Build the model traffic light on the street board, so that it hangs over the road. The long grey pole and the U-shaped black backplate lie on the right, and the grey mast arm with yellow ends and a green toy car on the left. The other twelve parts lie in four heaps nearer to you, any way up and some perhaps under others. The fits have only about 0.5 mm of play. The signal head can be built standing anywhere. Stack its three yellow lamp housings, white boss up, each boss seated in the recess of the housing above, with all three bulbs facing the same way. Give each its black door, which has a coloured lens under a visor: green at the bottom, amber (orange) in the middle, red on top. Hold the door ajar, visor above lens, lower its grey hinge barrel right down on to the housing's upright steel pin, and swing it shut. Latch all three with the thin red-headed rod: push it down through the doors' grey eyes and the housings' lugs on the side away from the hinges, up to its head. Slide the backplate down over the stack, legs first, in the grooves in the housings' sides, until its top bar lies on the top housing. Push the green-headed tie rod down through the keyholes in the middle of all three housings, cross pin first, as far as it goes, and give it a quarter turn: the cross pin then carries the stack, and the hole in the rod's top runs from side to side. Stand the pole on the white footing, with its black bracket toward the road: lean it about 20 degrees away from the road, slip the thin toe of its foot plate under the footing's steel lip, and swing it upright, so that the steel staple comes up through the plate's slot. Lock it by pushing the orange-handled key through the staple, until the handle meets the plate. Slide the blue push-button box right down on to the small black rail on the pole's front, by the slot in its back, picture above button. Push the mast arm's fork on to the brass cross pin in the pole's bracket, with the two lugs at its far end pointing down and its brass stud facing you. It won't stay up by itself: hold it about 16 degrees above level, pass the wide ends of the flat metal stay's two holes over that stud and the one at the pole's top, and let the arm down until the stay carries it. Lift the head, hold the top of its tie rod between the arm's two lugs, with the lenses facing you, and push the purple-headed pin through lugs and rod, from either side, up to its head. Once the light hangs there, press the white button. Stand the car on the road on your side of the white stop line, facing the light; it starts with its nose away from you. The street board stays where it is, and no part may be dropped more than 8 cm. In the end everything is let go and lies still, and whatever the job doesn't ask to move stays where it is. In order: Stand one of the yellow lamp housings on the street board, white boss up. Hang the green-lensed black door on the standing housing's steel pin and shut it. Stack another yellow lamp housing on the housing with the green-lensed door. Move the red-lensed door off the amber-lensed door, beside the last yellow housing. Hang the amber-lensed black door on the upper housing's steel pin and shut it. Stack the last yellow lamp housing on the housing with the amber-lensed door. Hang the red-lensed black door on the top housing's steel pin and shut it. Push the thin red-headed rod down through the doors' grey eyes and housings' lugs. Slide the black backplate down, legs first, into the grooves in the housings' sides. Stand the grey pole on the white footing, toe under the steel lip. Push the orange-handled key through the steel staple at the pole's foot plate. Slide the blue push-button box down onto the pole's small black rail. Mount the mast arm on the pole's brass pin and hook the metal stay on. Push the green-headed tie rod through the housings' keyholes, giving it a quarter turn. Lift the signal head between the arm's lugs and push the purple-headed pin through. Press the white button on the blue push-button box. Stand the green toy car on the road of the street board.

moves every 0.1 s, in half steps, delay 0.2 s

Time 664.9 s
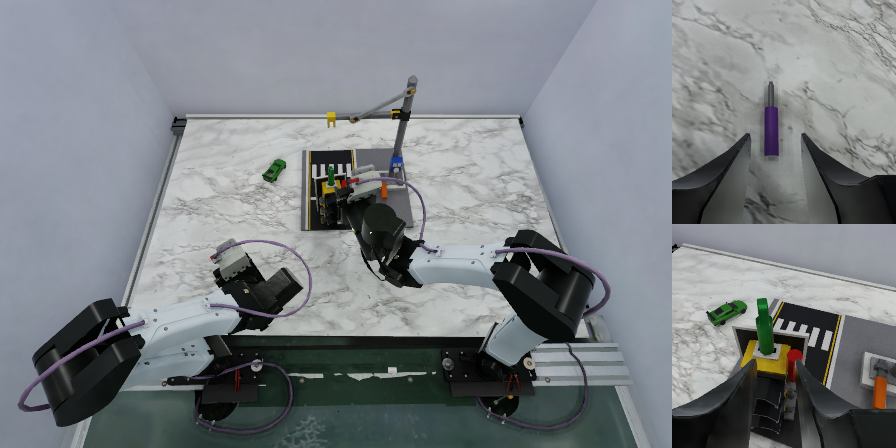C560 R504664369468501595595498532026 L442700332447536577581494558036

R492512502498524501500 L502514519503502496500
R489512501498522501500 L500504527503502496500
R484510503498520501500 L488502521500498500500
R479510508498516501500 L485500514500496500500
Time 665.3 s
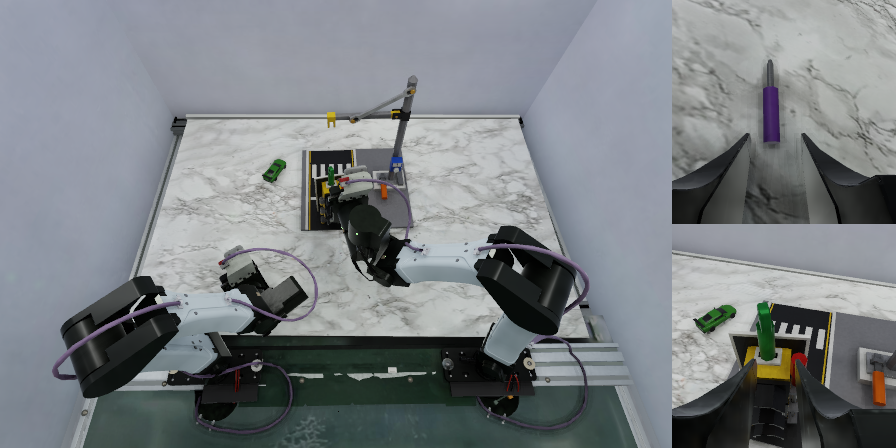C560 R503665370478501598598498522026 L442705333447536577581497558036

R480508519498510501500 L493502508
R484510526 L496506506499500498500
R490512529 L501508506
R495512531 L500508504
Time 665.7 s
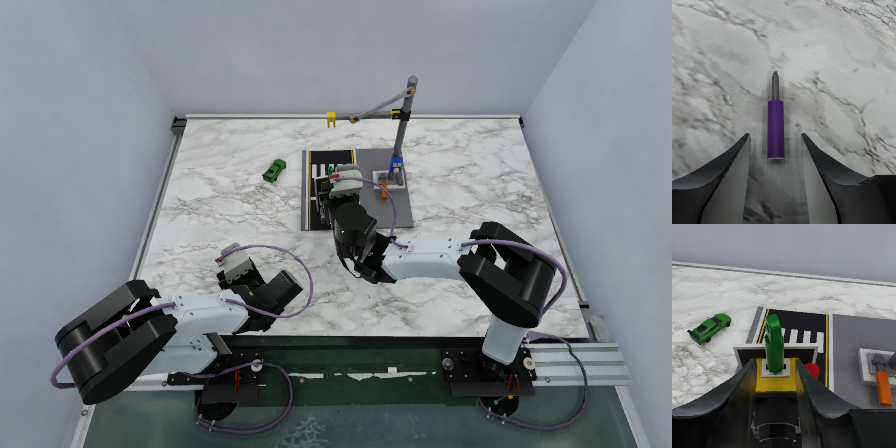C560 R499664373484500599599499516026 L440705334446535576581497559036

R500514522 L499510503
R500514513 L496512502
R495516503 L496510500
R491516500 L497508499
